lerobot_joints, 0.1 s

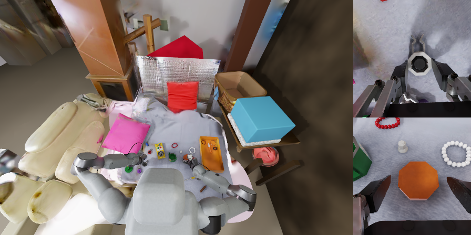R joints -32 37 -42 100 70 -13 29, 506 -151 45, 67 23 -71, 33 -94 0, 87. L joints -22 -36 102 -97 -96 24 -13, 430 266 14, 22 -13 -97, -51 -86 0, 36. Camera -60 -49 1330, 65 2 -76, 5 -100 2
{"right_j1.pos": -32.3, "right_j2.pos": 37.2, "right_j3.pos": -42.4, "right_j4.pos": 100.4, "right_j5.pos": 69.7, "right_j6.pos": -13.2, "right_j7.pos": 29.5, "right_grip.pos": 86, "left_j1.pos": -21.9, "left_j2.pos": -35.5, "left_j3.pos": 102.0, "left_j4.pos": -96.5, "left_j5.pos": -96.2, "left_j6.pos": 24.4, "left_j7.pos": -12.8, "left_grip.pos": 35}

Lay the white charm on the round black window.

{"right_j1.pos": -32.3, "right_j2.pos": 37.2, "right_j3.pos": -42.4, "right_j4.pos": 100.4, "right_j5.pos": 69.7, "right_j6.pos": -13.2, "right_j7.pos": 29.5, "right_grip.pos": 87, "left_j1.pos": -23.5, "left_j2.pos": -34.3, "left_j3.pos": 102.0, "left_j4.pos": -98.3, "left_j5.pos": -96.2, "left_j6.pos": 25.7, "left_j7.pos": -13.7, "left_grip.pos": 0}
